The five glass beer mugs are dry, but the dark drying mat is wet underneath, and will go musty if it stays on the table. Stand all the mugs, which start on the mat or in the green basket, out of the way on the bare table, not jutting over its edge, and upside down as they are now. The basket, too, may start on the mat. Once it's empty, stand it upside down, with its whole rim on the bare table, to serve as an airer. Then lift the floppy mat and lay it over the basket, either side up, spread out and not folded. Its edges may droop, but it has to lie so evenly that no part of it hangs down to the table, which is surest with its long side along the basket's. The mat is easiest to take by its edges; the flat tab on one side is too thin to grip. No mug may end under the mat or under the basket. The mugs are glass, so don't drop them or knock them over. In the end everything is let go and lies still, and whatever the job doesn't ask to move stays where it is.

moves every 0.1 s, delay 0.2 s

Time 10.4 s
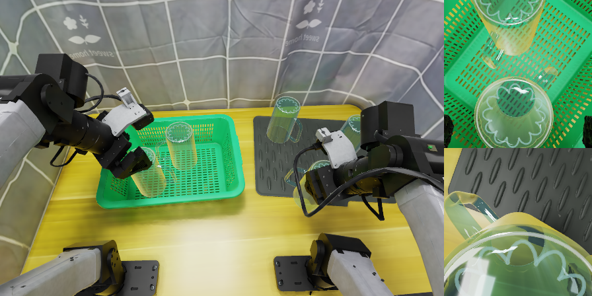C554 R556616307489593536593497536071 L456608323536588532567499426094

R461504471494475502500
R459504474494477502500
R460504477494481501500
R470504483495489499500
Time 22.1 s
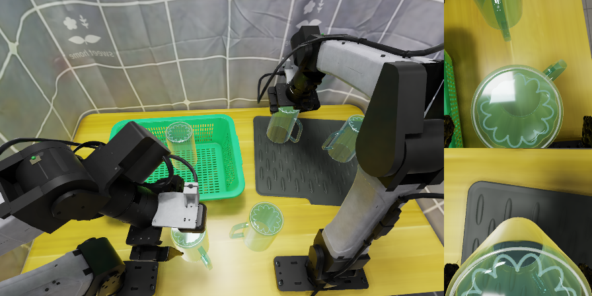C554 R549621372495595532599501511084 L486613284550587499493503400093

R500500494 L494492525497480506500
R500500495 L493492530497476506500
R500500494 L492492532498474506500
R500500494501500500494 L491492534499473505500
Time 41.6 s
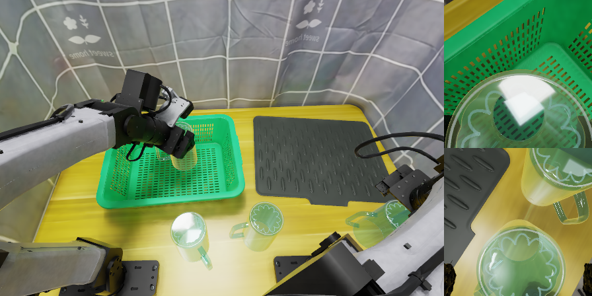C554 R598612292532593521553501415093 L476623346534580549583499444085

R502488530505492504500 L500501498
R499496527505492504500 L500501498
R500495529508491501500 L500501498503500499494
R502493530509491499500 L500501498503500499494
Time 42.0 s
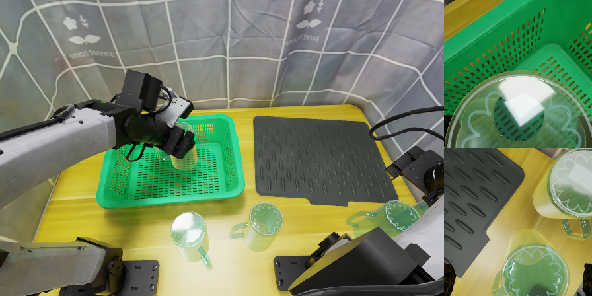C554 R600604299527593525559504419093 L476623346534580549583500444085

R501492530510491498500 L501500499503500499489
R501494524508493499500 L501497502503500499489
R500495521507493499500 L501497502502500499489
R499496519506493499500 L501498502501500499489
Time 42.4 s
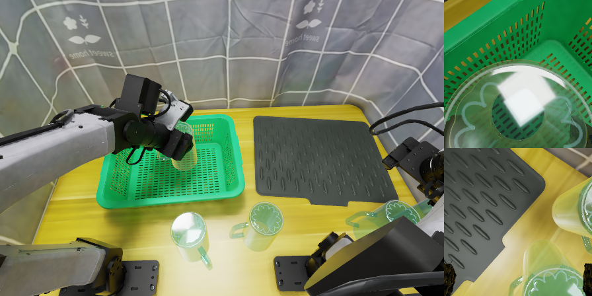C554 R600605306523592532564510424093 L476624345534580550583500444074

R498498518505492499500 L501498501501500500494
R497499517505493499500 L501498501501500500494
R497500516504493500500 L501498501501500500494
R496501515504493500500 L501498501501500500504
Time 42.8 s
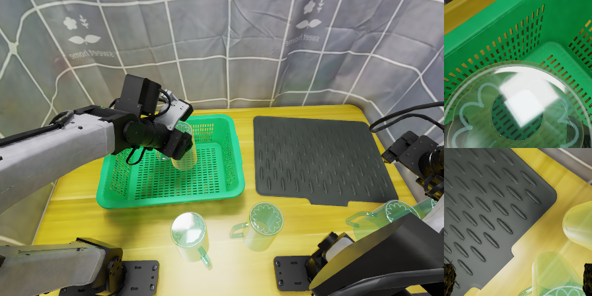C554 R601604310523590537567513427093 L476624345534579550583500444071

R495503514504493500500
R495502511503495500500
R495503508502496501500
R495504505501497501500
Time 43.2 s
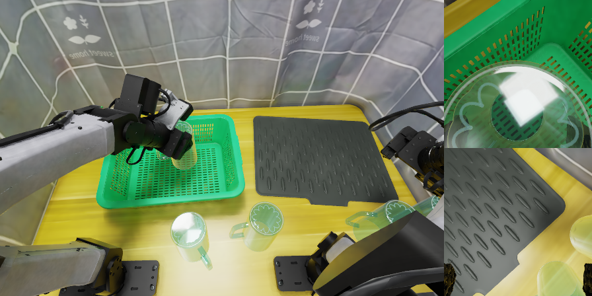C554 R601603313522588541570515431093 L476624345535579551583500444071

R495504504500497501500
R495504504
R495505503
R496505502
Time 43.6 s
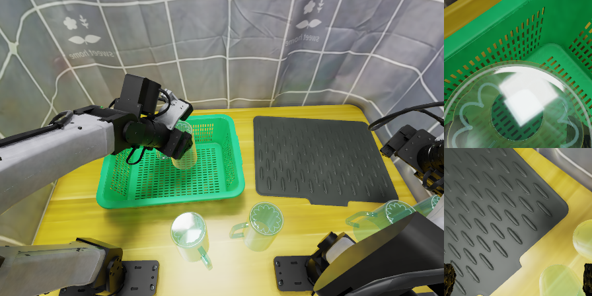C554 R601603314522588543571516432093 L476623345535579551583500444071

R498503501
hold
hold
hold
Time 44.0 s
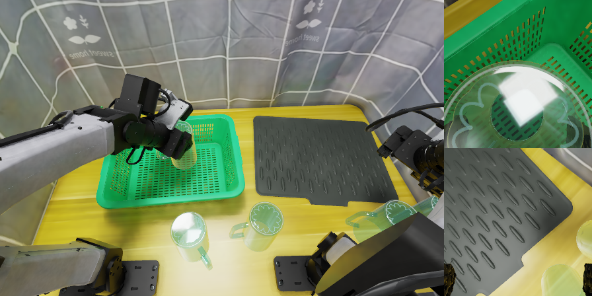C554 R600604315520588543573516433093 L476623345534579551583501444071

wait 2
R498502512504495500494
R495503524507490500494
R493504529509488500489 L499486495
R493503528509488500489 L497472490
R494500526510489500489 L496460486
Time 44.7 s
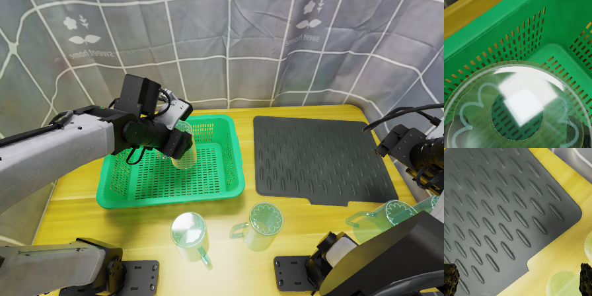C554 R598605319517587547577519438086 L476623345534579551583501444071

R497499520508492500489 L497466488
R495499519507492500489 L497468490496500500500
R493499520508491499489 L496471490493500501500
R491500523508490500489 L496464492493500501500
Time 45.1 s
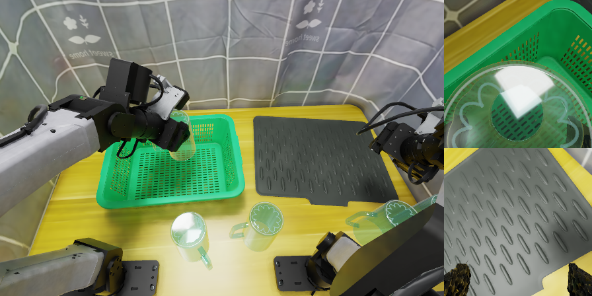C554 R597606325511583554582523447071 L475612344535575556583503444071

R494500518507492500489 L498471493494501501500
R492499521508490500489 L493474490493498501500
R488500524510488500489 L487477488492494501500
R488500522509489500489 L486481489492494501500
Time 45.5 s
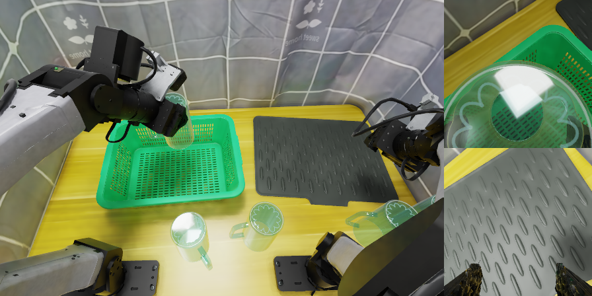C554 R594607331506579561587526457053 L475598344535574557583503444071

R485499524511487500489 L479485488493489501500
R483497527512485500491 L474493483493485501500
R477497530514482500495 L468498477494481500500
R474497530515481500500 L466497474496479500500
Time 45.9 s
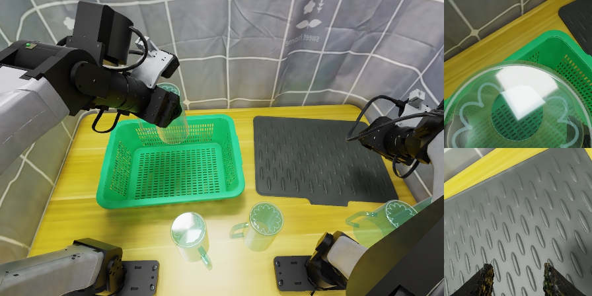C554 R591608336499575566590529468038 L472591343533575557585502448071

R472496528516480500500 L465502472496478500500
R471494527517480500500 L465511470493478500500
R469492525517479501500 L464516470491477501500
R468492523518479501500 L464516470492477501500
